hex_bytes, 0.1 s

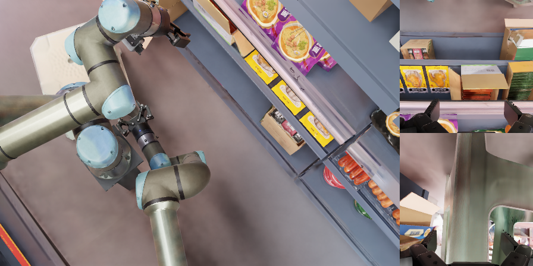R -295 1962 513, -49 31 81, -83 11 -54, 87. L -63 1230 549, 36 88 32, -65 -2 76, 88. Camera 1655, 0 98 20, 100 0 0

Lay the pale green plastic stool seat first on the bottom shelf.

8087FA846819804808000800800800800800800000
